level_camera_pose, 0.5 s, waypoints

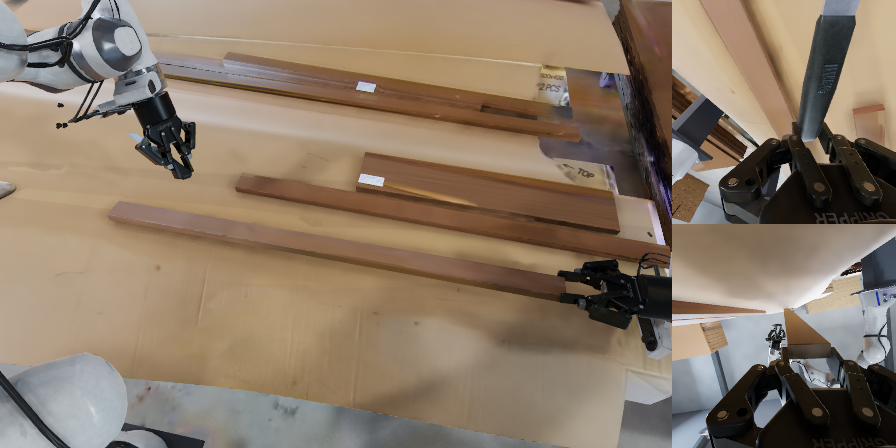R 411 712 357, -95 18 24, -27 -19 -94, 49. L -340 694 633, 22 89 -40, 60 20 77, 28. Camera 812, -1 82 58, 100 1 0
R603678339405518524473481406049 L415673408522589460560520577028

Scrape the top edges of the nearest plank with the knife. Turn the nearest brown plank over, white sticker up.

R603672342404511524478416450009 L424685424541589482533504594000
